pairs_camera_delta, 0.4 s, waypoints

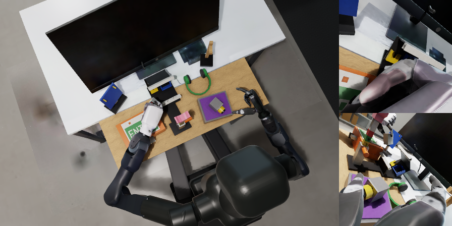R 308 -58 1316, -99 -9 10, 4 -93 -37, 98, tips 19 63 174, 20 177 182, 0 92 117, -19 97 120, -36 104 117. L -78 -38 1321, -12 -60 79, 64 -65 -40, 31, tips -3 93 164, -2 143 176, 10 97 113, 24 100 112, 41 104 109. Camera 1456, 0 -20 -98

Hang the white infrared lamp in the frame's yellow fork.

L: position x=+10 y=-37 z=+27 rotation rx=+4.8 ry=-22.1 rz=+14.3 grip=-31 thumb thumb_x=+0 thumb_y=+0 thumb_z=+0 index index_x=+0 index_y=+0 index_z=+0
